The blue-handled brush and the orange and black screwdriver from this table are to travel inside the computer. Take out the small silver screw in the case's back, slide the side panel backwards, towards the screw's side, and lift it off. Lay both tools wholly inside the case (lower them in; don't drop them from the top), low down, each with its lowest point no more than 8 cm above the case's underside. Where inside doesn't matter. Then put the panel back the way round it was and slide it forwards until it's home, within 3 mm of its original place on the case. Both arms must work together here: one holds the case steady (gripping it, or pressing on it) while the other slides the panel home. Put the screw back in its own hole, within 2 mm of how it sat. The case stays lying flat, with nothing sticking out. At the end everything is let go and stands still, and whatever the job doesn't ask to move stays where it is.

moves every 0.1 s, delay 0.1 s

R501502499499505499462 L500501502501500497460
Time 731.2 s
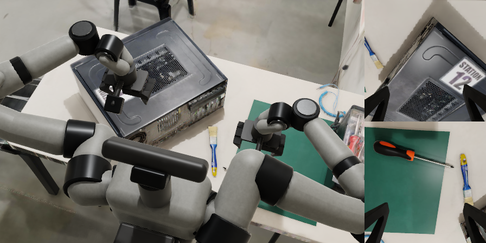C560 R551764379499600498404500529089e593699307 L462734404502600500404502527090e387686363

R502506496498510499461 L500502505502501494460
R505512492495521498476 L500506510504502487460
R508518488493531497500 L500509514505502482460
R508521484491536497500e498482493 L500510515505502478463
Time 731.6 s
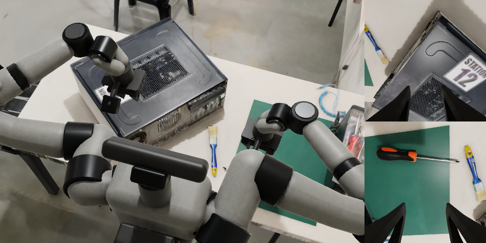C560 R553766379502600496414504550048e593696305 L462736406513599503405512530030e386694361

R507521483491537497500e497486496 L500509516505503477480
R510517489493537496500 L500509517505503477500e498533486
R511515493494536495500 L500509516505503477500e500532487
R506520487492536497500 L499511517504502483500
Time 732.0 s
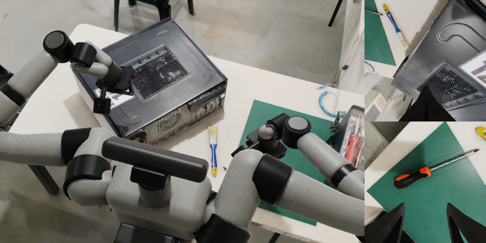C560 R558775374501599483453515587049e593693304 L462740413545589508416539537000e384710357

R505522486492537497500 L501511520503501487500
R502529490491537497500 L505507527502499499500
R500535495491537498500e497529516 L508507532500498508500
R498542501492536498500e494533522 L508506535500498515500
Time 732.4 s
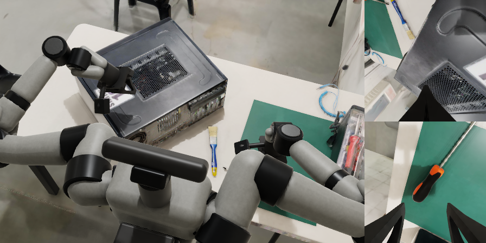C560 R562785370495596473507527596049e592700305 L464749420554584506420548537000e387715359

R501537511495534496500 L507502540502497516500
R500524518499524496500 L510501543502497518500
R496520506498515499500 L515501542501499516500
R498512500498507500500 L517499540501500515500
